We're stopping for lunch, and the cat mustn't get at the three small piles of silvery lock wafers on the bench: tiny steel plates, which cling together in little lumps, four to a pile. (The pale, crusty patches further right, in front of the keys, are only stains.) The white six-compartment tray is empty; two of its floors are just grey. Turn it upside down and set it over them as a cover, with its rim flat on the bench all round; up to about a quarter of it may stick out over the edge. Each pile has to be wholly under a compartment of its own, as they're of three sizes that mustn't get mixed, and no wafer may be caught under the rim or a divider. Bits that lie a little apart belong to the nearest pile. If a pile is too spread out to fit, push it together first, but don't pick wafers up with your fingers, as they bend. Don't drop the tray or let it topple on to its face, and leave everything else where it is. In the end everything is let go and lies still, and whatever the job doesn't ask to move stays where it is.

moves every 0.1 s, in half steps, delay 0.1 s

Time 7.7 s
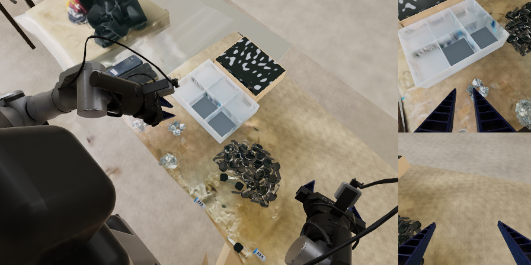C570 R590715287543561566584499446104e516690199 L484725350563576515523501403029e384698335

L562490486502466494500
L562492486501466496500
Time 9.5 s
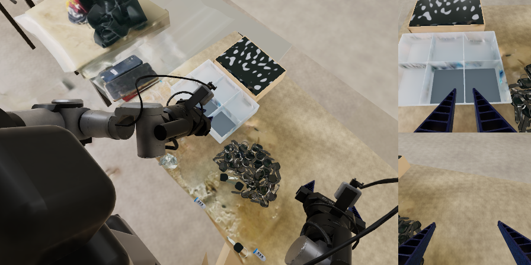C570 R590715287543561566584499446104e516690199 L511728349553570547567500425029e416699331

hold
hold
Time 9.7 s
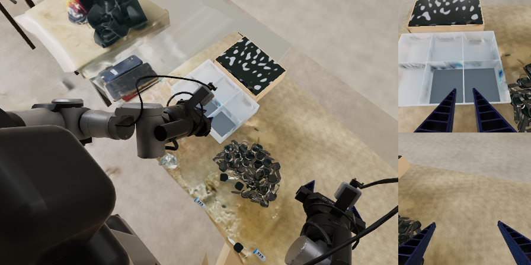C570 R590715287543561566584499446104e516690199 L511728349553570547566500425029e417699331

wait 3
L513514513
L523528523498498499500
L515522520
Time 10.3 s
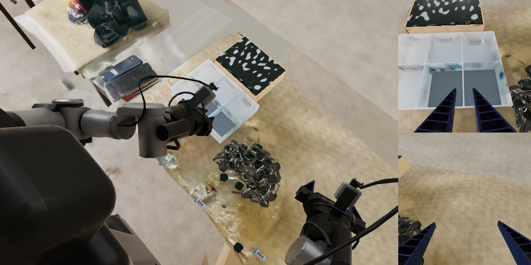C570 R590715287543561566584499446104e516690199 L513730351554570547566499425029e417699331

L513518516
L517518514
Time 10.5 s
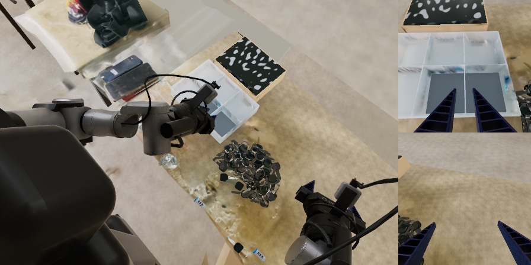C570 R590715287543561566584499446104e516690199 L514733353553570547567499426029e417699331

L514520514e508488516
L511512509e506488518
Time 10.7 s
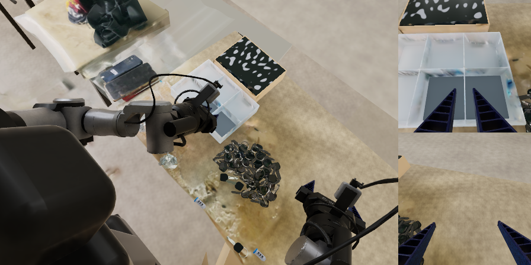C570 R590715287543561566584499446104e516690199 L516735354553570547567499426029e418699332

L508510509
L509510505
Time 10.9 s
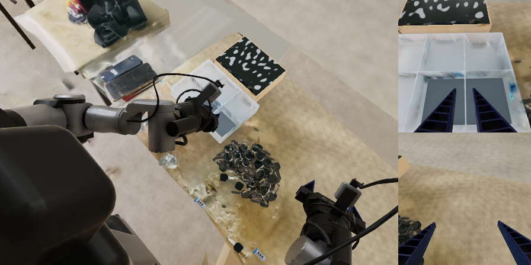C570 R590715287543561566584499446104e516690199 L517736355553570547567499426029e418697333

L508510506
L509508505
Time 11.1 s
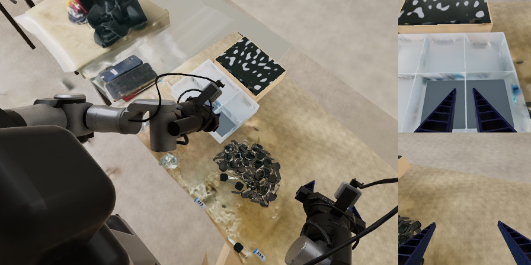C570 R590715287543561566584499446104e516690199 L517737356553570547567499426029e419697333

L508508503
L508508503
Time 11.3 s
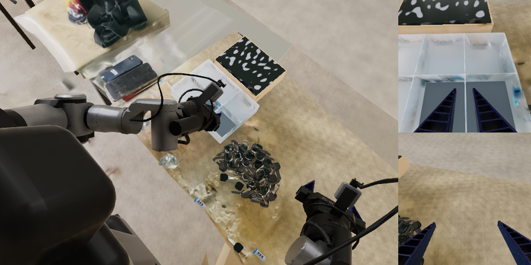C570 R590715287543561566584499446104e516690199 L518738356553570547567499426029e419697333

L508506503e504490514
L504504501e503490512
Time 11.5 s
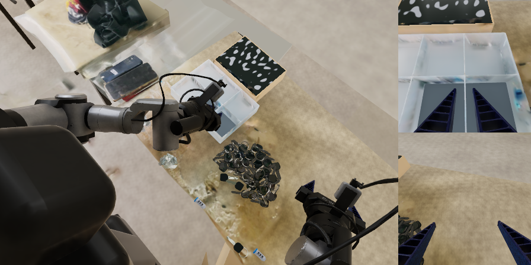C570 R590715287543561566584499446104e516690199 L519739357553570547567499426029e419697334

hold
hold
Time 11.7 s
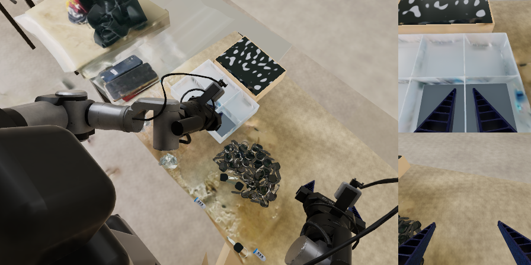C570 R590715287543561566584499446104e516690199 L519739357553570547567499426029e420696335

hold
hold
R485490509501504508482 L500500500500500500471
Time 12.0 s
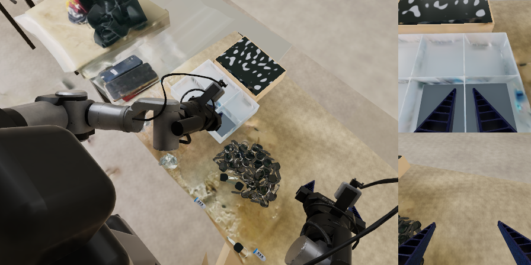C570 R590715287543561566584499446104e516690199 L519739357553570547567499426029e420696335

R471480518502508517482 L500500500500500500471
R457464532505508522489 L500500500500500500483
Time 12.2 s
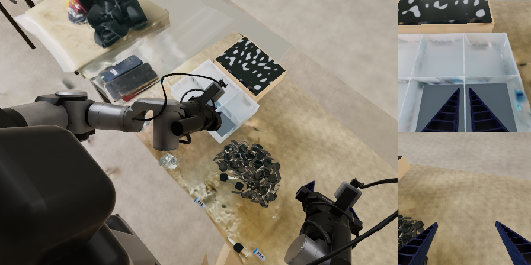C570 R588715288542563565583504444093e517690200 L519739357553570547567499426009e420696335

R449460536506510525500
R462468529505506517500
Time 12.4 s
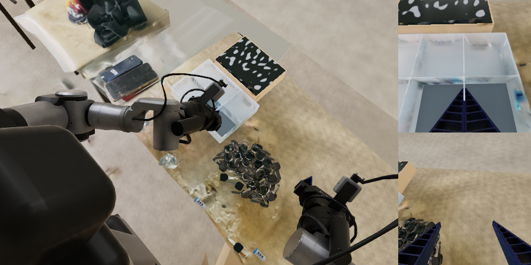C570 R585713290539565565581510441087e518690202 L519739357553570547567499426002e420696335

R460470527503506518500
R451468530504510527500
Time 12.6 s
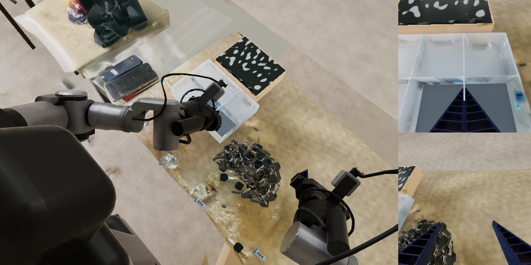C570 R580708293536567565577518439087e520689206 L519739357553570547567499426002e420696335

R462468529505506517500
R459468529505508519500 L500476500e503488515
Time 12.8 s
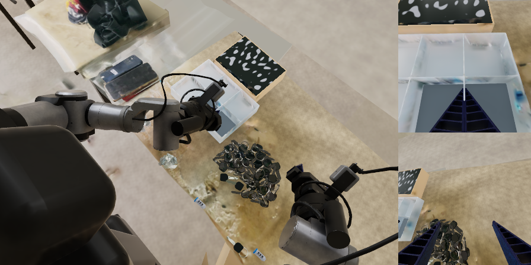C570 R576706295533569565573525436087e521688209 L519739357553570547567499426002e420696335

R445464533505512529500 L500450500500500497498e507484521
R442454541506510528500 L499428507502498488498
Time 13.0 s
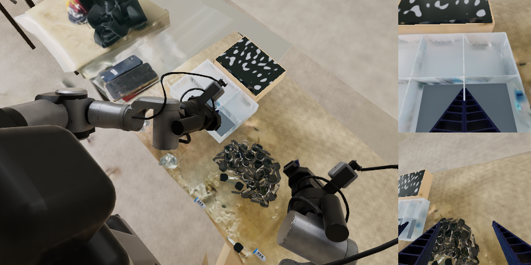C570 R571702298529571564567533434087e522687213 L519737357553571547567499426002e420695336

R446458536504510527500e527470521 L494420513504498482498
R459470526505508519500e526470500 L492438514503498487498
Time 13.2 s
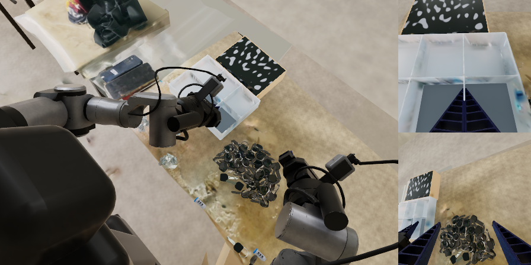C570 R566699301525572565562539432087e524686217 L519732357554569547567497426002e420694338

R459470526502508520500 L485442519503496477498
R445464533503512528500 L477440525503494467498
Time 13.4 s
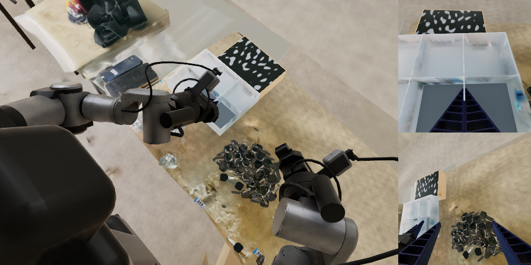C570 R561695305521573565554546430087e527682218 L517724359559565548568493427002e416694339

R438452543506512531500e519470531 L471436530505494465498
R438456540508512532500e522466520 L473434527505494465498
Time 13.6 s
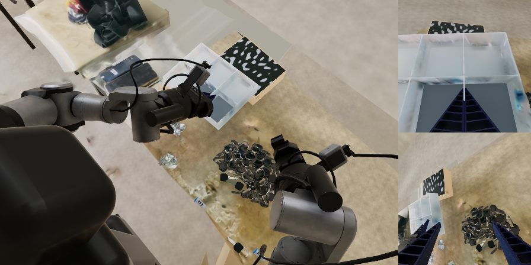C570 R554691309515574565545553429087e528680221 L515719362565557551568486429002e410695340

R443458536506512531500 L474434530506494464498
R442458538505512532500 L472436529504494463498e431516481
